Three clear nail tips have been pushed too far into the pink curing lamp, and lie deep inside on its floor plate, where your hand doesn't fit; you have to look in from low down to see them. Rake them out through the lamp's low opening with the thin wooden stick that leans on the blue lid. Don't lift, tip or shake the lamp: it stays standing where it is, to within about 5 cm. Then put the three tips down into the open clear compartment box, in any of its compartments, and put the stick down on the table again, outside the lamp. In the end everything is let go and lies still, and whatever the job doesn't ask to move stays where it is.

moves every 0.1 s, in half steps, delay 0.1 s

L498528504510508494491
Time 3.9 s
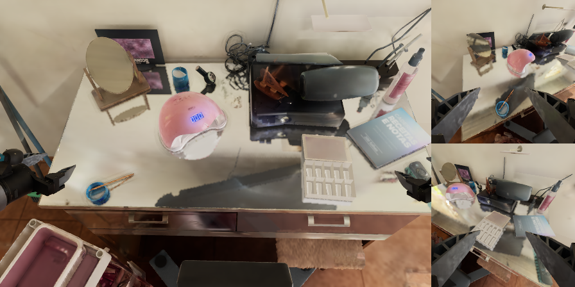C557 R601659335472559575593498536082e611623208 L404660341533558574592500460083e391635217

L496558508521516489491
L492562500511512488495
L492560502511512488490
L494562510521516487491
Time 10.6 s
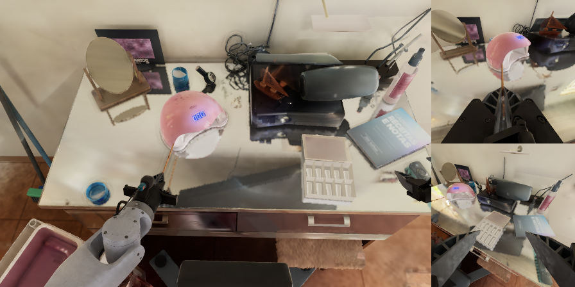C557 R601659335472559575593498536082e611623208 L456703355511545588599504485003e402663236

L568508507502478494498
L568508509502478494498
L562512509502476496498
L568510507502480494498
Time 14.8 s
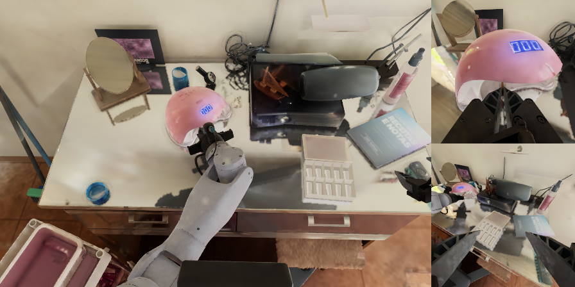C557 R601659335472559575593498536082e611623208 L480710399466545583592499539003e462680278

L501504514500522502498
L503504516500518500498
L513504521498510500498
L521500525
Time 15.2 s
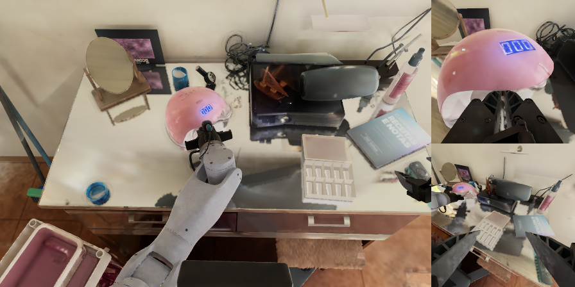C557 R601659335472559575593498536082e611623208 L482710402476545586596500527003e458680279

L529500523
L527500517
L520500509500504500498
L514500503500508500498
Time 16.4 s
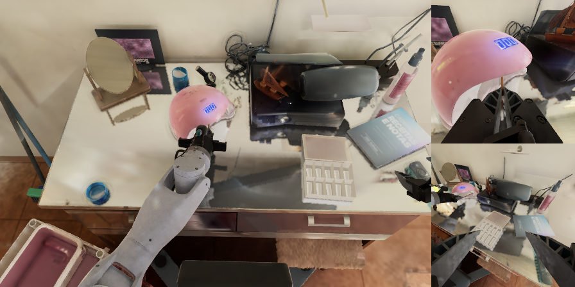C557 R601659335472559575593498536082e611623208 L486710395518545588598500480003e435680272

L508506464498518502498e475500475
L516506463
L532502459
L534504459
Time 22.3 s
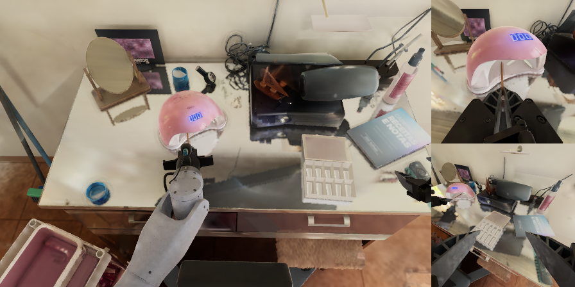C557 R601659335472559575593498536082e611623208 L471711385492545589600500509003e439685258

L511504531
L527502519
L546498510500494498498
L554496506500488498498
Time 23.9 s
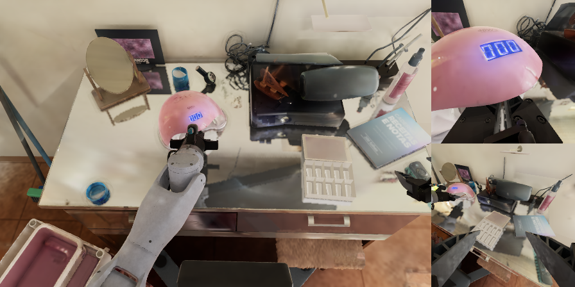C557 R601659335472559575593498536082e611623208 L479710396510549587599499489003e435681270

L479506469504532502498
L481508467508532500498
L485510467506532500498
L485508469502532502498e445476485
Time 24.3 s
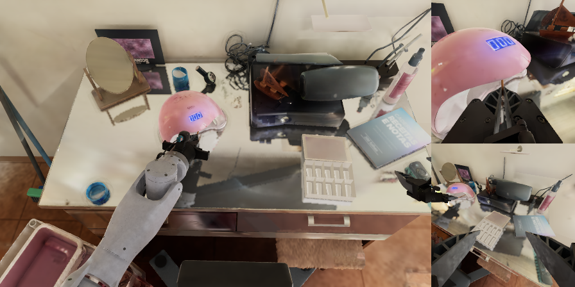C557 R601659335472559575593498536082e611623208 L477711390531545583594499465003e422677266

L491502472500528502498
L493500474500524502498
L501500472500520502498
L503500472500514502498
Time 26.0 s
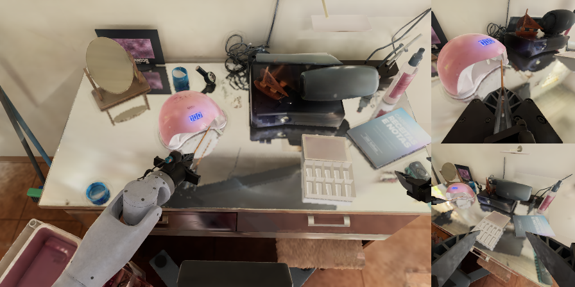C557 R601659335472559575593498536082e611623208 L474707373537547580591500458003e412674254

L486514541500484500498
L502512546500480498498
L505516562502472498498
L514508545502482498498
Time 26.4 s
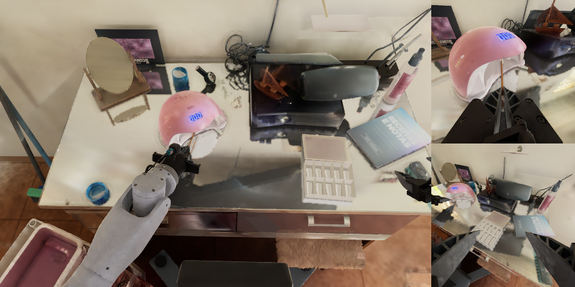C557 R601659335472559575593498536082e611623208 L472711384522547585597501474003e419678258

L515506533500490498498
L508508534498490500498
L511506525
L512502511498502500498
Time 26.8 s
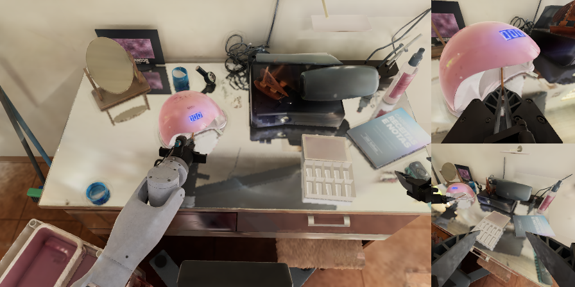C557 R601659335472559575593498536082e611623208 L474712390517547586598500481003e426680263

L504502496498516502498
L501502488500526500498
L487500483502528502498
L487500479500532502498
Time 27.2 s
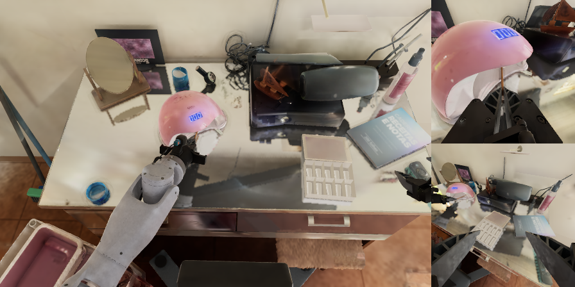C557 R601659335472559575593498536082e611623208 L475712388531547582594499466003e420677264

L487502477500532502498
L485500479502532504498
L489502475500528504498
L491500476500524502498
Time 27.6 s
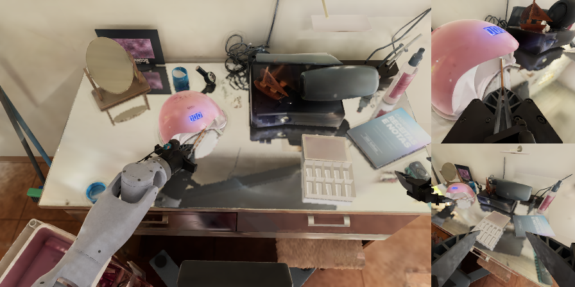C557 R601659335472559575593498536082e611623208 L474713382549548573583500445003e412672264

L490496502502498500498
L479494531502470500498
L498494540500464498498e556540499
L512496543500464498498e572544509
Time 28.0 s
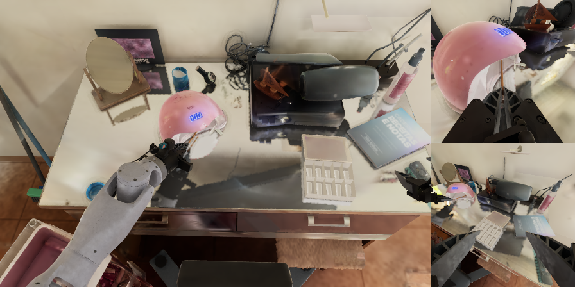C557 R601659335472559575593498536082e611623208 L470712386538548579590501456003e414673264

L526494541498464498498
L534496538496464500498
L545492532496472498498
L551496524496480498498
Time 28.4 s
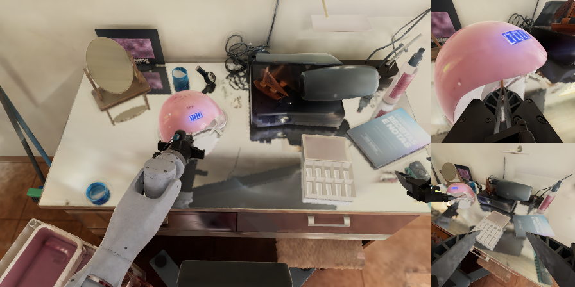C557 R601659335472559575593498536082e611623208 L475712394517550585598501480003e428680267

L530498507500498500499
L515500489502516498499
L489504477504522500498
L485508471506526500498
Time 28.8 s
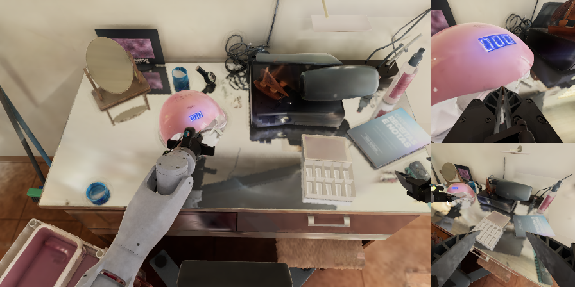C557 R601659335472559575593498536082e611623208 L479711393522549584597499475003e429680268

L487508469504528500499
L487506469500528502499
L491502470500524502499
L493500470500520502499
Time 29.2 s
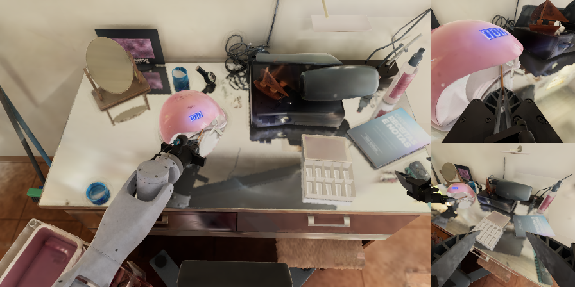C557 R601659335472559575593498536082e611623208 L477712387539548579590500456003e419676265

L503502468500516502499
L505502468500510502499
L514504465
L518504463
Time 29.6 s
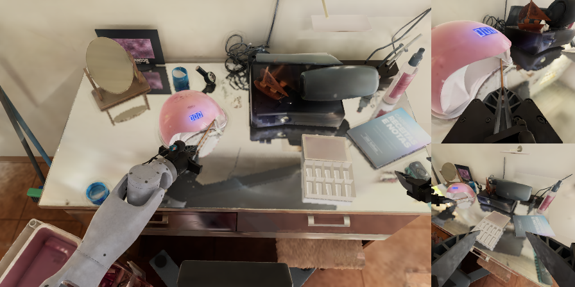C557 R601659335472559575593498536082e611623208 L478712380544548576586500449003e414674262

L508494466
L493486470500498500499
L479478473502492500499e494502462
L477478469500492500499e496502460
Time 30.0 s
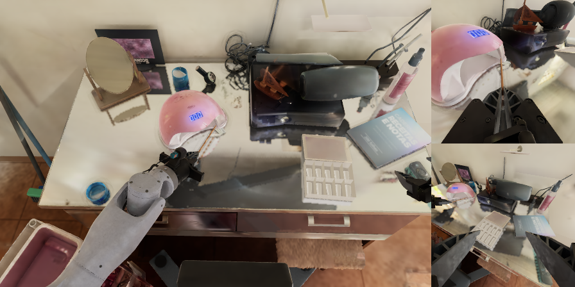C557 R601659335472559575593498536082e611623208 L478709374543548577587501451003e412674257

L487488481
L496496494
hold
hold
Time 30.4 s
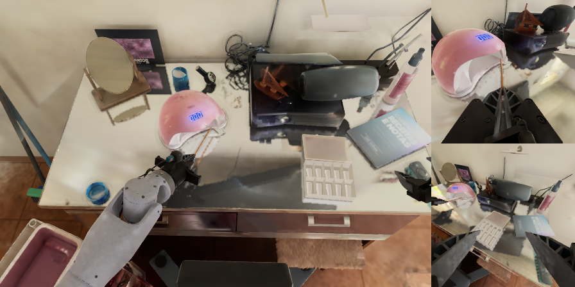C557 R601659335472559575593498536082e611623208 L476708372541548577588500453003e412674254

hold
L488518507498502502499
L477534515496506504499
L481532517496506504499
L491522514496502504499
L511510521498506502499
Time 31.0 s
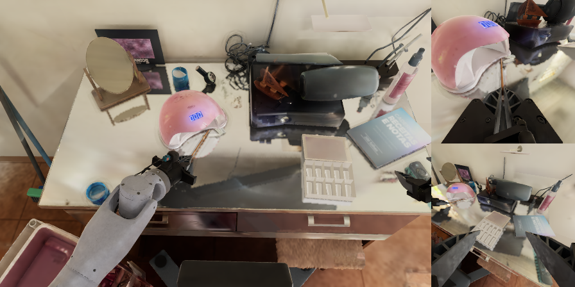C557 R601659335472559575593498536082e611623208 L473713374543551574587500450003e411673257

L525504527498512502499
L527504531498518502499
L525504531498522502499
L525504525500522502499
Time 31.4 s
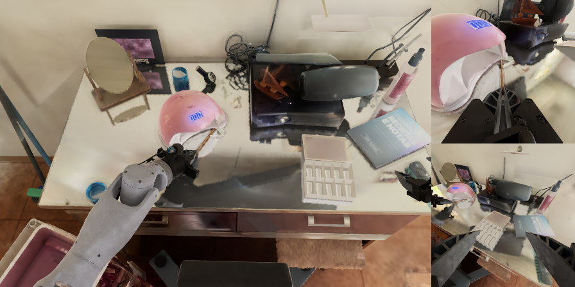C557 R601659335472559575593498536082e611623208 L479713380553552567579500438003e412672266

L529504519500520502499
L538504504498512502499
L546504492498506500499
L549504480498512500499
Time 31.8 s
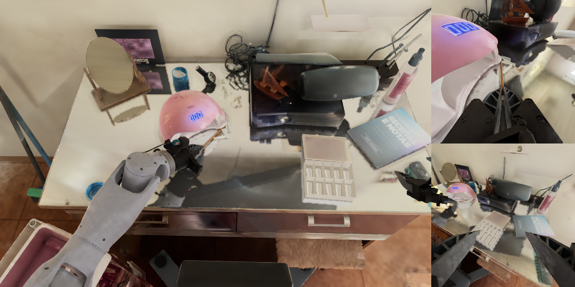C557 R601659335472559575593498536082e611623208 L485713381557553563574500433003e413671271

L541504478500518500499
L529504477500522502499
L519506477500524502499
L513504477500520502499
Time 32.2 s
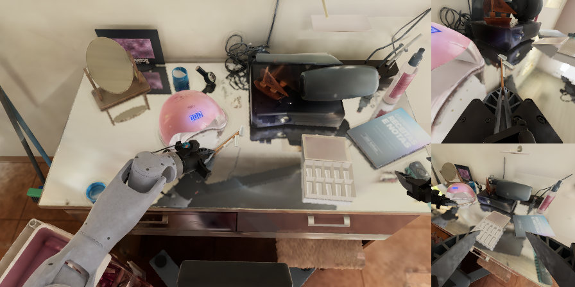C557 R601659335472559575593498536082e611623208 L492713377566552554563500422003e414670273

L511504474498516502499
L513504469498510502499
L516504465
L505500474502498498499
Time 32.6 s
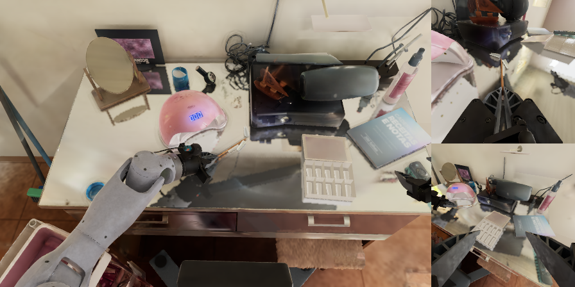C557 R601659335472559575593498536082e611623208 L494714370569553549558500418003e411669272

L492494490
L467478486502494498499
L449462474502490498499e466490452
L463480478500494500499e478494465
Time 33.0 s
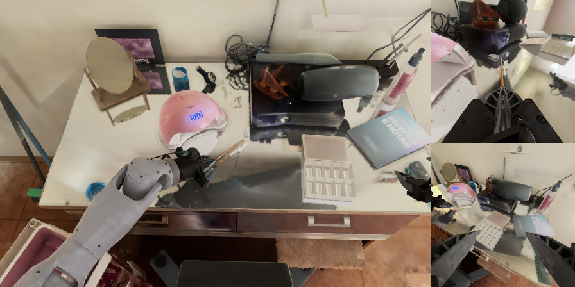C557 R601659335472559575593498536082e611623208 L489709367568551553561500421003e409668268

L488496491
hold
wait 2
R475514513496496498500 L476502489
R453528526492494496500 L451504480500498502499
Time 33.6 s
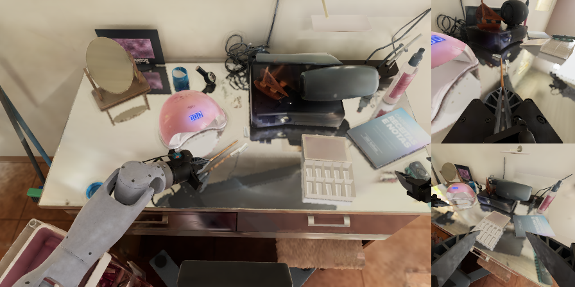C557 R601660336472560575593498536082e612623210 L486708366568551553562500421003e405667263

R435532531490490494500 L435506475
R453520520494492496500 L459504482498498502499
R451520520494490496493 L457506482
R447528528490492496493 L449502476500498502499
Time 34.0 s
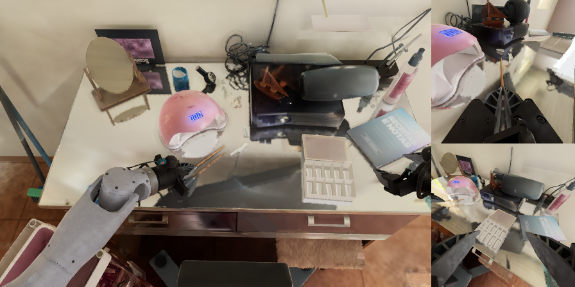C557 R591666340471565570591496541080e616622218 L476709361567552553563500422003e399662257

R433532531490490496500 L435506473500496504499
R453522522494492496500 L459506482
R453522520492490496500 L461508482498498502499
R447528528492492494500 L453506478
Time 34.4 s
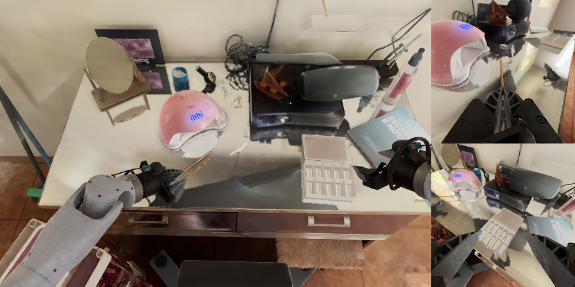C557 R581671345470570565589496545076e619620229 L467710357565553554564500423003e395657252

R437532531490490494500 L443508475498496502499
R455522520492492496500 L461508484e489486477
R457522522494492496493 L482512493e501502488
R449532526492492496493 L496516498
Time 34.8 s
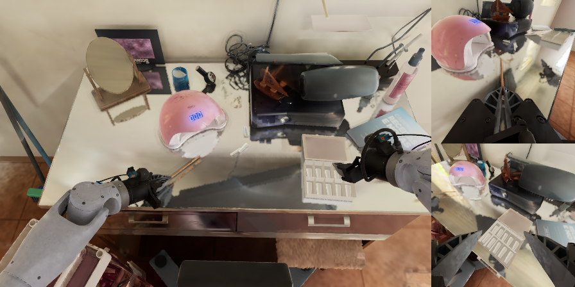C557 R572676351470574560587496549073e621617241 L459711354563555555566500424003e392654249

R437536529488490493500 L498520498
R457524520492492496500 L500516496
R455524520494492496500 L502508498500500500521
R449532526490492494500 L502504498500500500521
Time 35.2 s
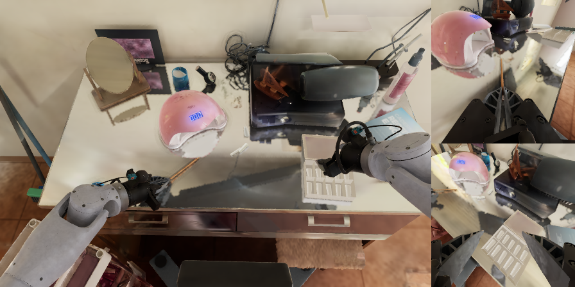C557 R562682356469578554584496554069e621615255 L458713354563554555566500425008e393654248

R437536529490488494500 L502504498500500500514
R457524520494492496500
R457526520492494496493 L494480494
R449532528490492494493 L487456485
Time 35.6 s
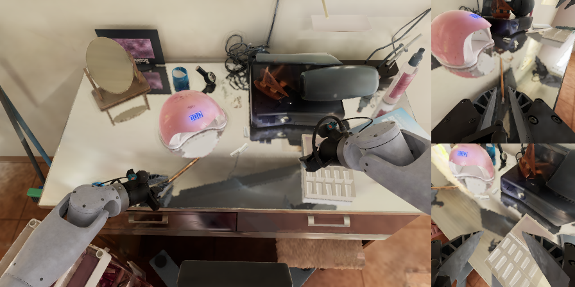C557 R551688361470583547581496559065e616614271 L458711353564554555566499425022e391652247

R437534529490490492500 L479442485
R455524520494494496500 L484462489
R455524520494492496500 L479470483500502502518
R449530526490492496500 L471464473500500500518
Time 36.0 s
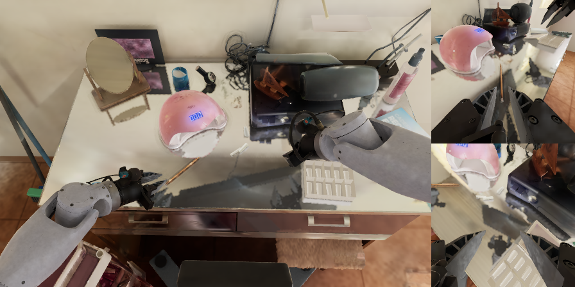C557 R544693366471586542578496562063e611613282 L455704350564554555566499425030e388645245

R437534529490490494500 L465458470500500502510
R455524520494492496500 L477476477
R453522520492494496494e452488552 L490492490e501496486
R449528528490494494494e437488561 Le502508492
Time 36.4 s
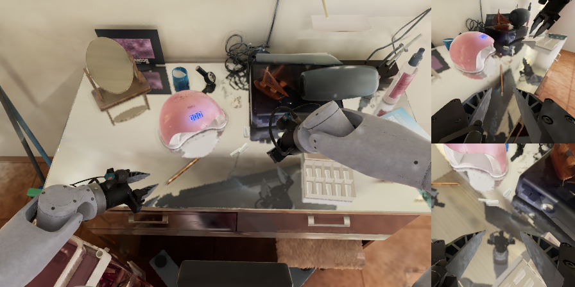C557 R532699371472590534575498566059e600613295 L450698346563555555565500424039e385638241

R440526533492490494500
R455518522494492496500 L500496502
R463518516494494496500
R465516516494496496500
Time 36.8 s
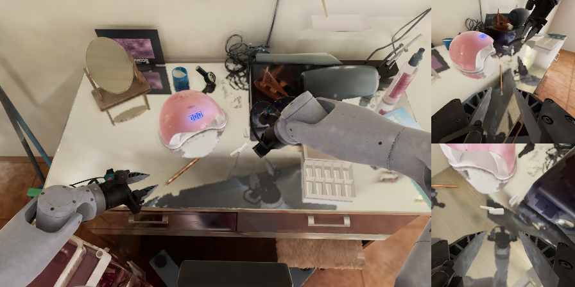C557 R525702375473592529572499570057e591613303 L450698346563555555566500425039e385638240

R467514515496496496500e453490530
R471512511496496498500e459486524
R479506513
R481502513500496498500
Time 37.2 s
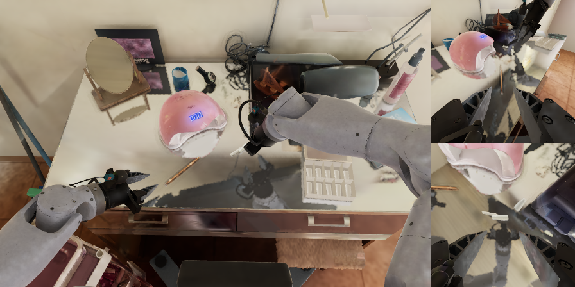C557 R519705378474593526570500571057e584612308 L450698346563555555566500425039e385638240

R486504507
R490506506498498498500
R492506504e478488509
R492504504e478484509
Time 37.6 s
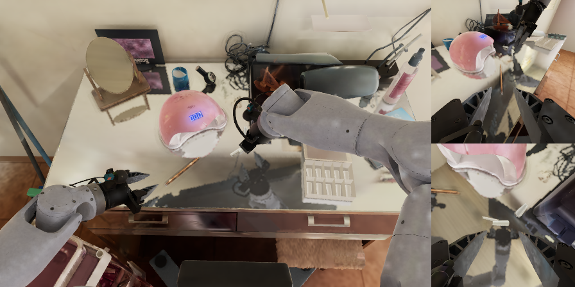C557 R517706379474593524569500572057e580612309 L450698346563555555566500425039e385639240

R492500506500498498500
R492500508
R496502504
hold
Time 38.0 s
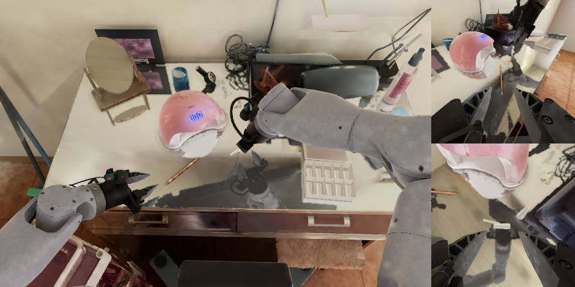C557 R515706380474594525569500573057e577610311 L450698346563555555566500425039e385639240

hold
hold
R492526504498494498500
R484548507498490498500
R486538503498494500500
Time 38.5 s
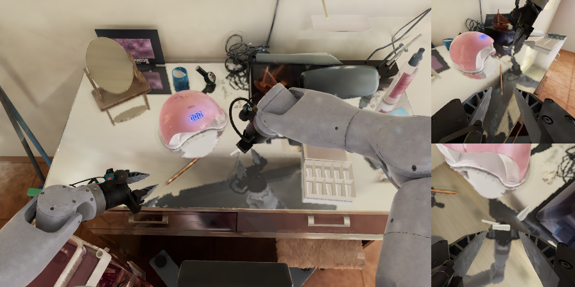C557 R514711381474594523566500575057e575613312 L450698346563555555566500425039e385639240

R494524498
R500518502
R500518500
R500512498
